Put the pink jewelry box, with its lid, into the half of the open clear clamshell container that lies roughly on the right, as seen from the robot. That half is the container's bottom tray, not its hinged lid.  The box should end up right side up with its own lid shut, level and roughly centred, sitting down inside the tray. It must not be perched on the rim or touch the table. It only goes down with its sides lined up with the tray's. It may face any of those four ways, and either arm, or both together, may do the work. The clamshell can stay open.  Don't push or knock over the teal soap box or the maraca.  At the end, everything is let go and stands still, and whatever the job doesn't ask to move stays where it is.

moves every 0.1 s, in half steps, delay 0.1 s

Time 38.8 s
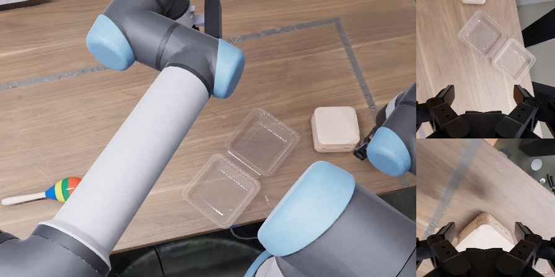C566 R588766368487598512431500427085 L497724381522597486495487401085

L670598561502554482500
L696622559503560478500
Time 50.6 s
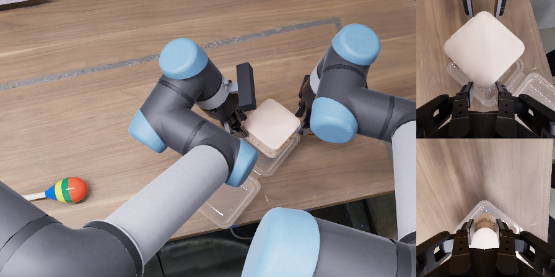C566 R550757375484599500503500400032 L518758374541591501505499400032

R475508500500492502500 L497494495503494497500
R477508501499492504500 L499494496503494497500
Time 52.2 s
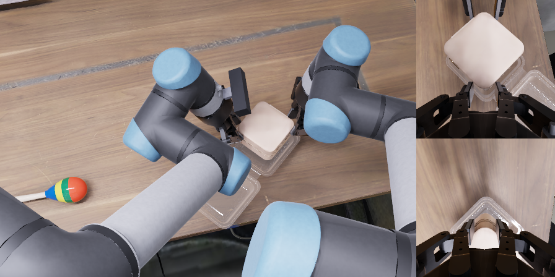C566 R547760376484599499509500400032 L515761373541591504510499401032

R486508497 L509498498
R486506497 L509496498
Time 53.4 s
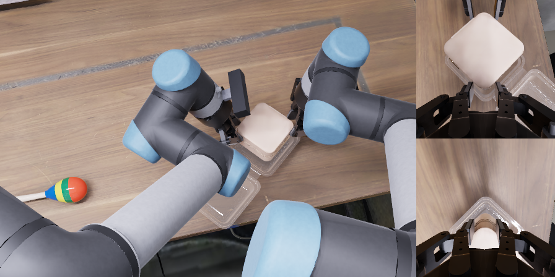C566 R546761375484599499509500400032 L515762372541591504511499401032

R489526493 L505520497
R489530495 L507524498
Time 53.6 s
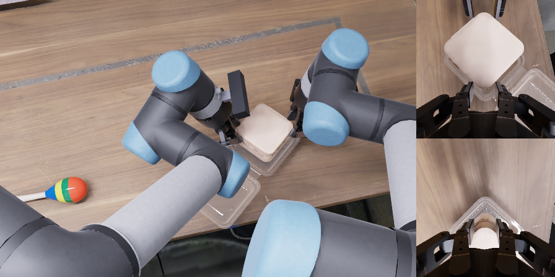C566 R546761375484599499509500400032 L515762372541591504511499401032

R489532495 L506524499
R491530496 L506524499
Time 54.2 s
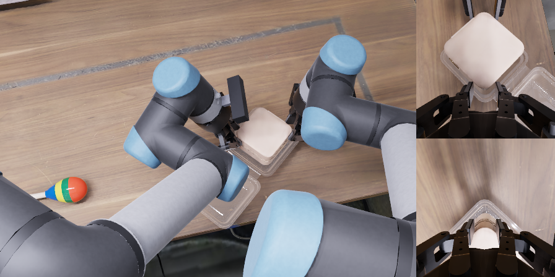C566 R546766375484599499509500400032 L515767372541591504511499401032

R491520496 L506514499
R491520496 L506512499
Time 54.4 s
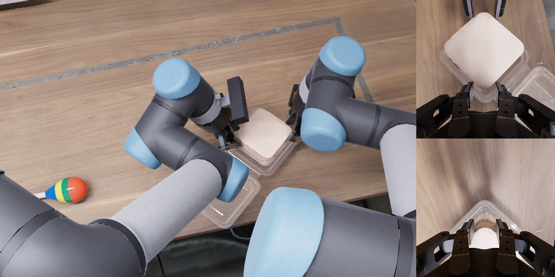C566 R546767375484599499509500400032 L515768372541591504511499401032

R491518496 L506510499
R491518496 L506510499
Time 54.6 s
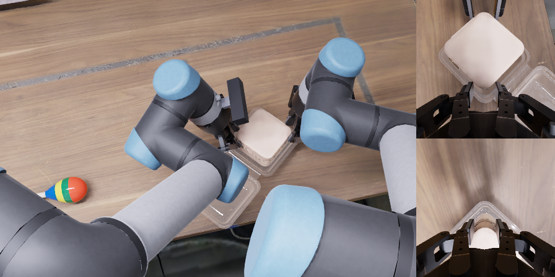C566 R546768375484599499509500400032 L515769372541591504511499401032

R491516496 L506508499
R491516496 L506508499
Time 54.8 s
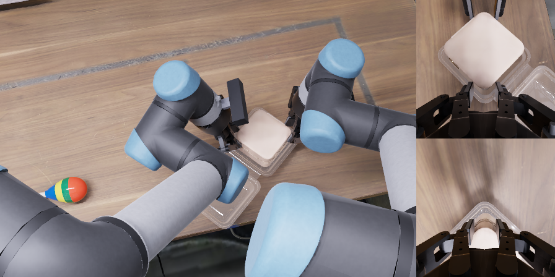C566 R546768375484599499509500400032 L515770372541591504511499401032

R491514496 L506506499
R491514496 L506506499
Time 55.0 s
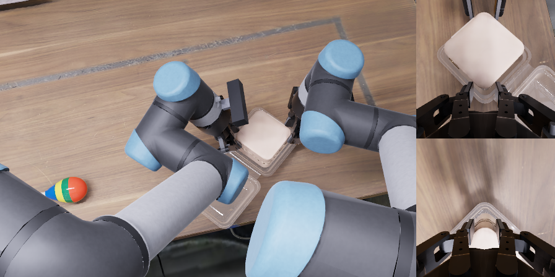C566 R546769375484599499509500400032 L515770372541591504511499401032

R491514496 L506506499
R491512496 L506506499
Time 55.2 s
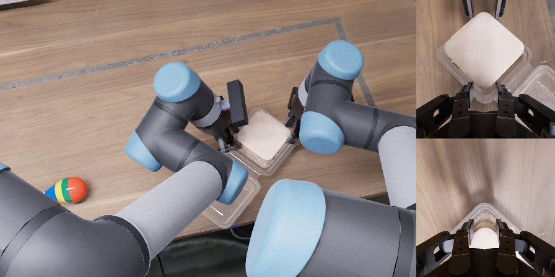C566 R546770375484599499509500400032 L515771372541591504511499401032

R491512496 L506504499
R491512496 L506504499
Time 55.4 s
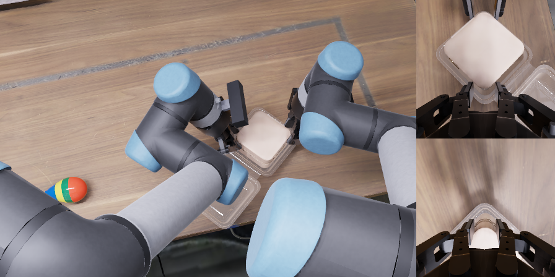C566 R546770375484599499509500400032 L515771372541591504511499401032

R491512496 L506504499
R491512496 L506504499
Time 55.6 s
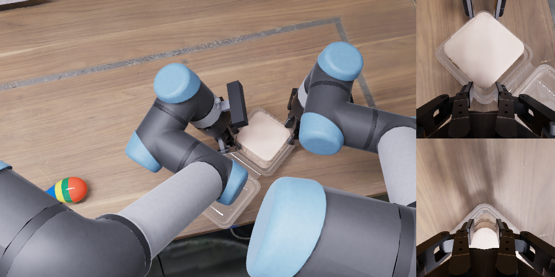C566 R546771375484599499509500400032 L515772372541591504511499401032

R491512496 L506504499
R491512496 L506504499
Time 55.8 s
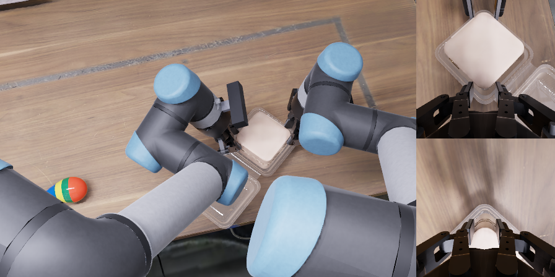C566 R546771375484599499509500400032 L515772372541591504511499401032

R491510496 L506502499
R491508496 L506502499
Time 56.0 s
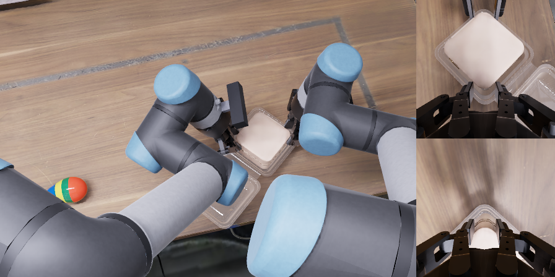C566 R546772375484599499509500400032 L515773372541591504511499401032

R491506496 L506500499
R491506496 L506498499
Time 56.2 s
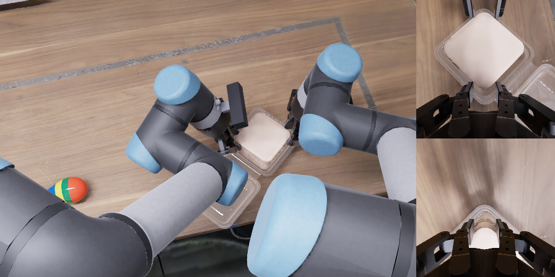C566 R546772375484599499509500400032 L515773372541591504511499401032

R491506496 L506498499
R491506496 L506498499
R491504496 L506496499
R491504496 L506496499
R497502497 L502498499
R502500500500500500500 L498500500500500500500
R508496500 L494496499
R512494501 L488494499
R514474501 L484474498
R512456503 L482454500
R510416502500500500540 L482414500500500500540
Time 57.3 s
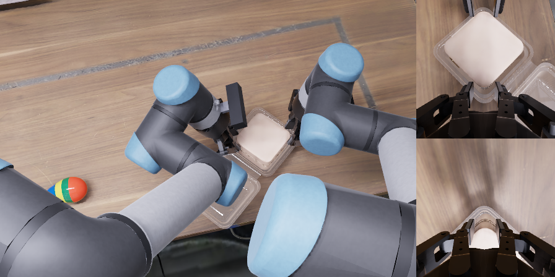C566 R547772375484599499509500400032 L514773372541591503510499401032

R508382502500500500540 L484378500500500500540
R506362501500500500540 L485358503500500500540
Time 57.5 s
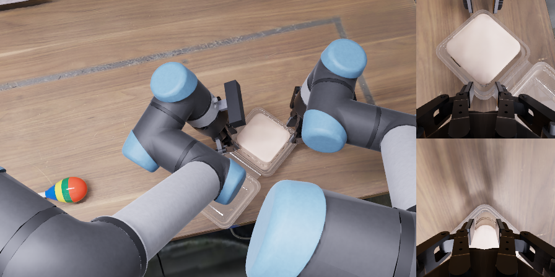C566 R547767375484599498509500400032 L513769371541591503510499401032

R504352499500500500540 L487346503502500499540
R504384499500500500540 L489380504502500499540
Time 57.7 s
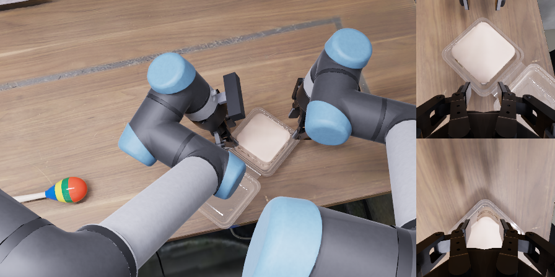C566 R548759375484599498509500400049 L512761371540591503510499401047

R502420499500502500529 L491414502502500499531
R502454499500502500515 L493448502502500499516
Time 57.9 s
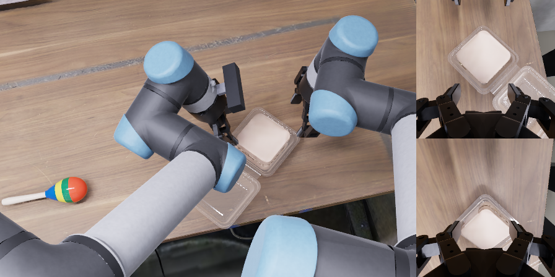C566 R548751375484599498509500400071 L512753371541591503510499401070

R504476501500502500513 L495470503500500500513
R504488501500500500507 L497482503500500500509
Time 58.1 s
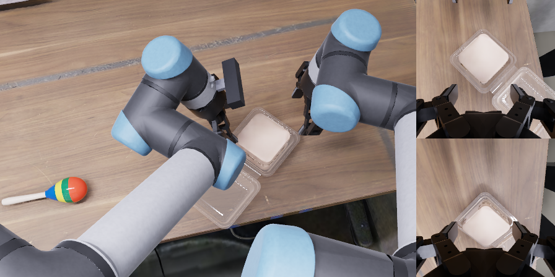C566 R548748375484599498509500400079 L512750371541591503510499401076

R504494501 L497486503
R504496501 L497490503
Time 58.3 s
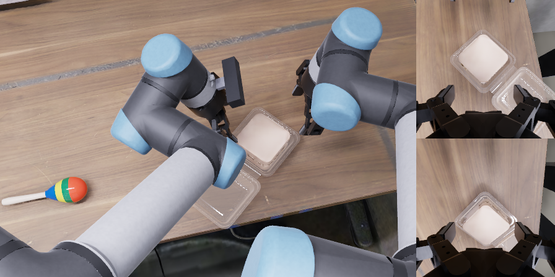C566 R548747375484599498509500400085 L512749371541591503510499401085

L497494503
hold
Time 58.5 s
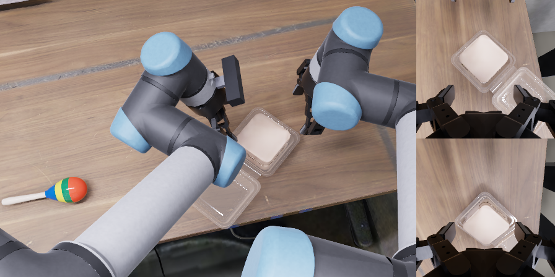C566 R548747375484599498509500400085 L511748371541591503510499401085

hold
hold
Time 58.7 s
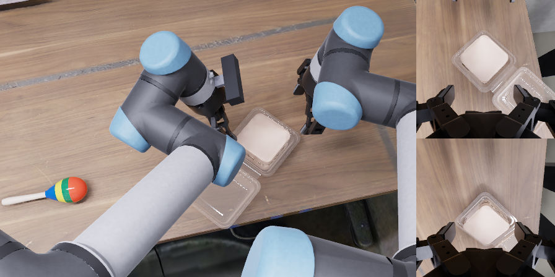C566 R548747375484599498509500400085 L511748371541591503510499401085

hold
hold
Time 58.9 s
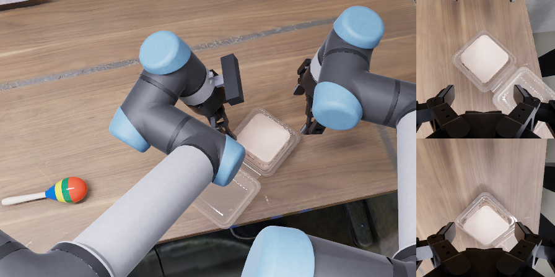C566 R548747375484599498509500400085 L511748372541591503510499401085

hold
hold
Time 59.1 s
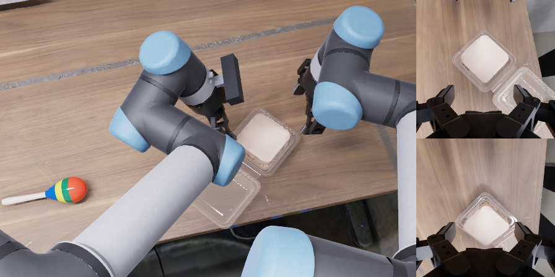C566 R548747375484599498509500400085 L511748372541591503510499401085

hold
hold
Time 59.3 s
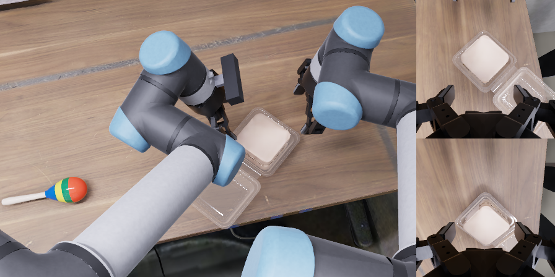C566 R548747375484599498509500400085 L511748372541591503510499401085

hold
hold
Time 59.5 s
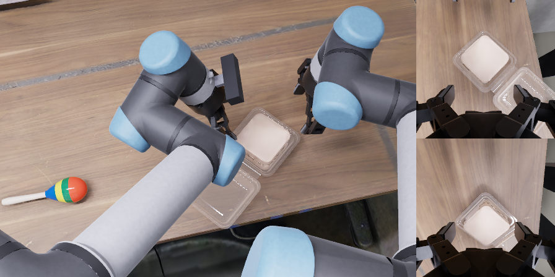C566 R548747375484599499509500400085 L511748372541591503510499401085

hold
hold
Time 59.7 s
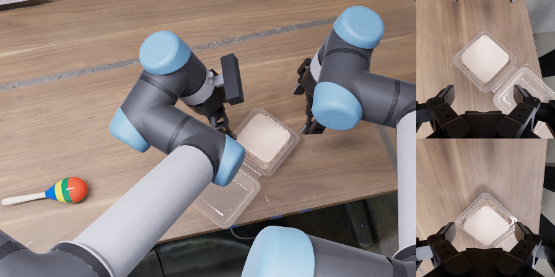C566 R548747375484599499509500400085 L511748372541591503510499401085

hold
hold
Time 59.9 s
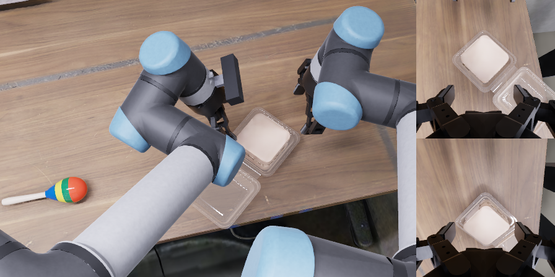C566 R548747375484599498509500400085 L511748372541591503510499401085

done
